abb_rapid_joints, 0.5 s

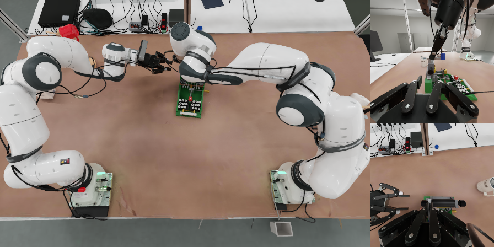R joints 41 40 10 -74 -28 123 69, 569 22 217, 35 -6 -93, -11 -99 2, 8. L joints 10 49 -33 -98 -69 122 136, 591 113 171, -12 -97 -21, -99 12 0, 41. Camera -88 20 1054, 35 1 -94, 0 -100 -1
T_ROB_R: MoveAbsJ [41.3,40.1,10.4,-73.9,-28.5,122.7,68.8], vmax, fine, tool0;
T_ROB_R: g_MoveTo 7.6;
T_ROB_L: MoveAbsJ [10.2,48.6,-33.4,-98.2,-69.3,121.9,136.0], vmax, fine, tool0;
T_ROB_L: g_MoveTo 41.1;

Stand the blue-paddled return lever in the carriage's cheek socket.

T_ROB_R: MoveAbsJ [41.6,40.3,10.2,-72.6,-26.0,120.7,67.6], vmax, fine, tool0;
T_ROB_R: g_MoveTo 0.4;
T_ROB_L: g_MoveTo 41.7;
